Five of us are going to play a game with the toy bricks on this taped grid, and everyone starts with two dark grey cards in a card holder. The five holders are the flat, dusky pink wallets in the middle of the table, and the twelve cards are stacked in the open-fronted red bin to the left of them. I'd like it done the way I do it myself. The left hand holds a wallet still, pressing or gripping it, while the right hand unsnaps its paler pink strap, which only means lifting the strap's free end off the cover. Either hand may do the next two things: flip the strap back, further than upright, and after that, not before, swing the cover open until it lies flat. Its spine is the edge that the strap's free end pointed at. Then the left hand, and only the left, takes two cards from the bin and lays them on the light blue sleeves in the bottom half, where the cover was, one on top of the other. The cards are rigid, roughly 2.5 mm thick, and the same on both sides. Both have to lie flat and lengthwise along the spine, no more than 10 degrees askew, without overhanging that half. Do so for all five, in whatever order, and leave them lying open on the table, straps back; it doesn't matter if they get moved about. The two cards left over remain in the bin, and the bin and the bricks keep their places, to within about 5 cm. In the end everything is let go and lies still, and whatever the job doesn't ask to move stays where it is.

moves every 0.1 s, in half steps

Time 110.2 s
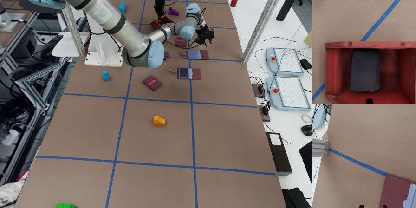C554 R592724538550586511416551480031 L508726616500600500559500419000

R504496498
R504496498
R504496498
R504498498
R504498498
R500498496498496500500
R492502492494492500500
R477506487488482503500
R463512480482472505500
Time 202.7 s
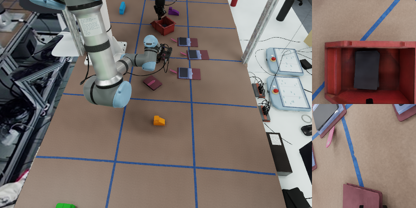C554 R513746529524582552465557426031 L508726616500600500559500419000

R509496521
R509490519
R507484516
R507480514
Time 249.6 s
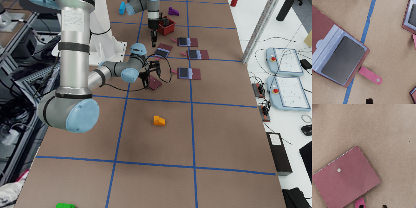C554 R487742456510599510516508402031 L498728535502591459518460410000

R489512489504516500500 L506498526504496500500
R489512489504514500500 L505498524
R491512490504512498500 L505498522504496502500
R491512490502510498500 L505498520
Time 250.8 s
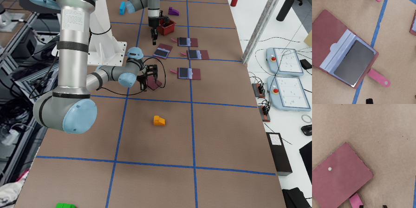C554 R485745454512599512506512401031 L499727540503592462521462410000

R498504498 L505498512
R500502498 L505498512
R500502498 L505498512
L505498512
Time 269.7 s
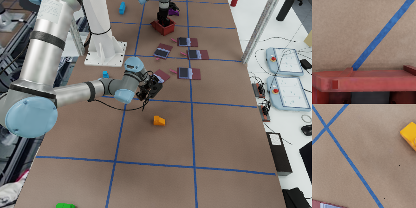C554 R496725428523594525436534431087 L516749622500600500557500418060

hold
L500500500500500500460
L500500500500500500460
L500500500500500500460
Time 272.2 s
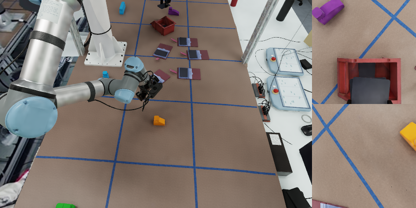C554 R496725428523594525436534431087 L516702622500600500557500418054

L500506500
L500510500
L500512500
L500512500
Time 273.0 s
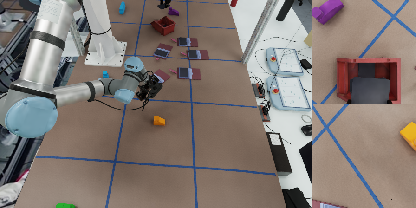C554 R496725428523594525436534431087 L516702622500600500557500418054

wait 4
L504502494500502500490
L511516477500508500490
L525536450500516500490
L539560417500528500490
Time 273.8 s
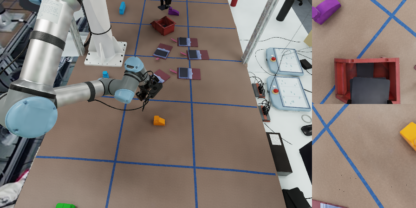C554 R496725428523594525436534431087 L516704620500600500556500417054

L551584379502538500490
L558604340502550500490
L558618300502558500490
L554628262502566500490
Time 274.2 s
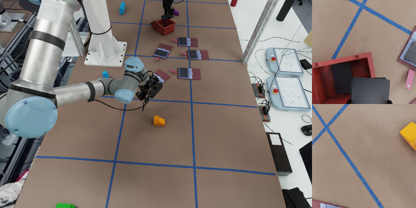C554 R496725428523594525436534431087 L523714605500600501541501409054

L538598305500554500490
L527600280500558500490
L513598255500564500490
L506576299500552500490
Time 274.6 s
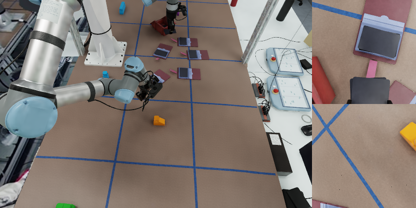C554 R496725428523594525436534431087 L528728580500600502517502402054

L492576264500558502490
L474570237500564502490
L475552285500552502490
L457548256500560500490
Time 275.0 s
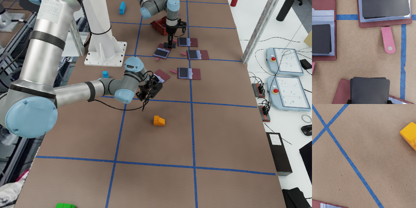C554 R496725428523594525436534431087 L527737551500600502493502400054

L440538239498564500490
L447526291498552500490
L430518272498556500490
L416506265498558500490
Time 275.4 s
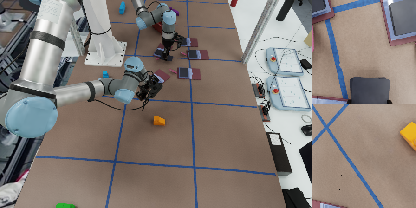C554 R496725428523594525436534431087 L521742524500600502469502405054

L401496254498562500490
L418492305498548500490
L413482313498548500490
L412476331498544500490
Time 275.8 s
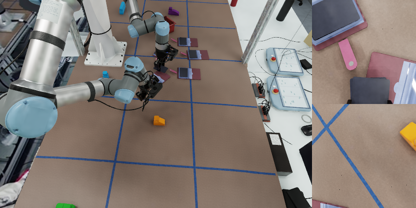C554 R496725428523594525436534431087 L510742497500600501449501414054

L412472341498542500490
L420470363498538500490
L438474396498528500490
L458480430498520500490
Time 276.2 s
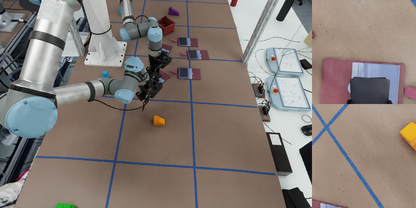C554 R496725428523594525436534431087 L500739479500600501434501425054

L475486457498512500490
L487490477498506500490
L493494486
L498496492
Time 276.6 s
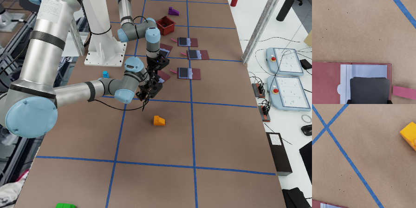C554 R496725428523594525436534431087 L497738475500600501432501427054

L500496494
L500496494
L500496494
L500496496
L500498496
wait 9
L502512500
L504522498
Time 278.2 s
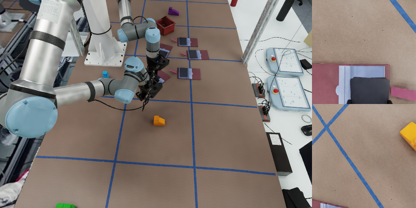C554 R496725428523594525436534431087 L497738474500600500431500427054

L504528498
L504534498
L504540498
L504536498
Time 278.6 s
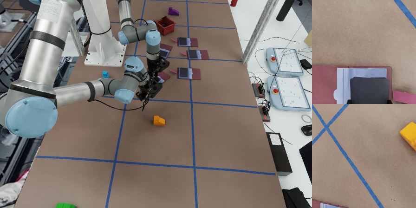C554 R496725428523594525436534431087 L498742474500600500431500427054

L502534500
L502528500
L502524500
L502522500
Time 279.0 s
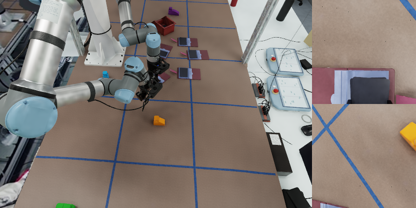C554 R496725428523594525436534431087 L498746474500600500431500427054

L500518500
L500514500
L500510500500500500514
L500506500500500500511
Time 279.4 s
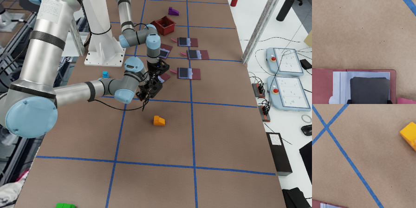C554 R496725428523594525436534431087 L498747474500600500431500427054

L500504500500500500511
L500502500500500500511
L500500502500500500511
L500500502
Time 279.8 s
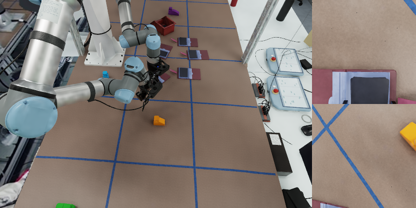C554 R496725428523594525436534431087 L498748474500600500431500427065

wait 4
L500502502
L500504504
L500504504
L502492502
L502478502
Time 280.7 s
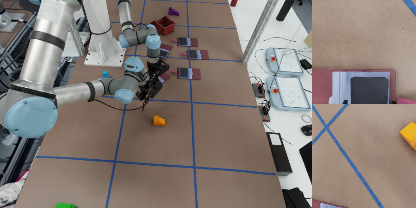C554 R496725428523594525436534431087 L498748474500600500431500427065

L502450502500500500523
L502426502500500500523
L504396502500498500523
L504376502500498500523
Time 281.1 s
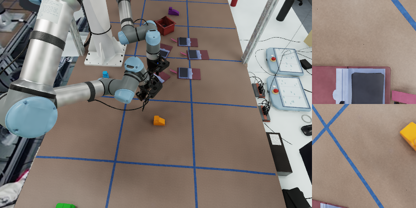C554 R496725428523594525436534431087 L498741473500600500431500427074

L504398504500498500514
L504428504
L504458504
L504480504
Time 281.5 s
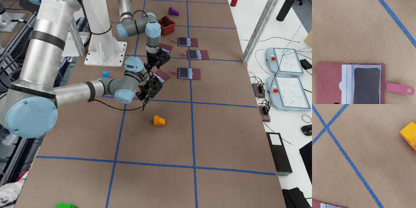C554 R496725428523594525436534431087 L498729473500600500432500427088

L504490502
L504496502
L504498502
hold
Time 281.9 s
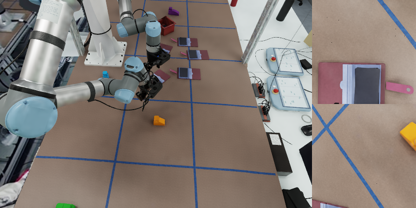C554 R496725428523594525436534431087 L498728474500600500432500427088

hold
hold
hold
hold
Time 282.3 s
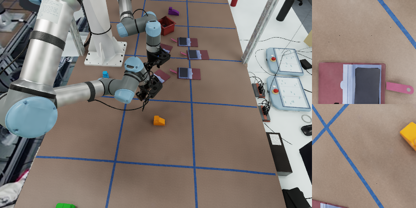C554 R496725428523594525436534431087 L498728474500600500432500427088

hold
hold
hold
hold
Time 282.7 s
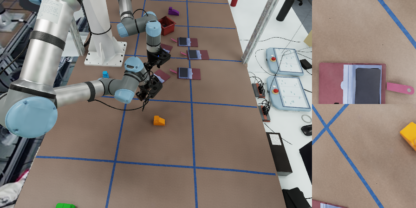C554 R496725428523594525436534431087 L498728474500600500432500427088

hold
hold
hold
hold
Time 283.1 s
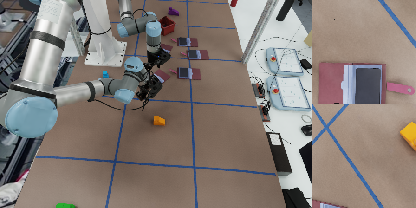C554 R496725428523594525436534431087 L498728474500600500432500427088

done
